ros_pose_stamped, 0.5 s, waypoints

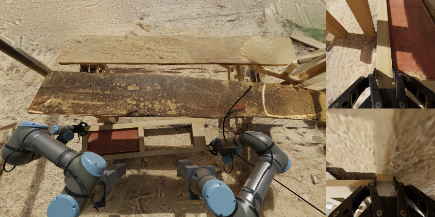R 146 -586 -612, 5 50 -86, -100 -4 -8, 51. L 406 619 -578, 8 -50 -86, -100 -3 -7, 50. Camera 233 -70 834, 24 -5 -97, -6 -100 3
right_pose: {position: {x: 0.1456, y: -0.5856, z: -0.6124}, orientation: {x: -0.702, y: 0.662, z: 0.159, w: 0.209}}
right_gripper: {position: 0.0505}
left_pose: {position: {x: 0.4062, y: 0.6190, z: -0.5784}, orientation: {x: 0.687, y: -0.678, z: 0.211, w: 0.153}}
left_gripper: {position: 0.0504}

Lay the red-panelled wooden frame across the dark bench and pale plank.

right_pose: {position: {x: 0.1366, y: -0.5857, z: -0.5855}, orientation: {x: -0.707, y: 0.652, z: 0.120, w: 0.245}}
right_gripper: {position: 0.0106}
left_pose: {position: {x: 0.3903, y: 0.6188, z: -0.5191}, orientation: {x: 0.675, y: -0.686, z: 0.246, w: 0.114}}
left_gripper: {position: 0.0102}
